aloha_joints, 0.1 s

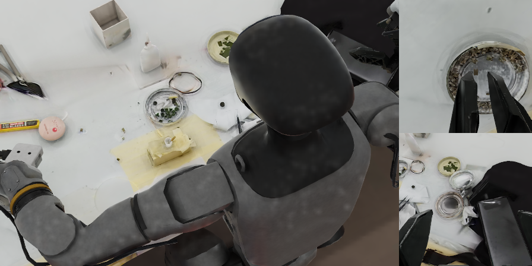R joints 23 -34 -68 -45 17 68 82, 162 -280 192, 74 32 -59, 35 -93 -6, 82. L joints -19 76 -23 21 -10 40 -66, 213 362 20, 7 -10 -99, -60 -80 4, 13. Camera -257 262 1068, 40 -20 -89, -45 -89 0
[-0.335, 1.319, -0.398, 0.358, -0.179, 0.703, -1.158, 0.15, 0.394, -0.597, -1.182, -0.781, 0.292, 1.192, 1.430, 1.00]

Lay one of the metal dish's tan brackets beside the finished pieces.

[-0.336, 1.313, -0.399, 0.365, -0.173, 0.698, -1.149, 0.15, 0.394, -0.597, -1.182, -0.781, 0.292, 1.192, 1.430, 1.00]
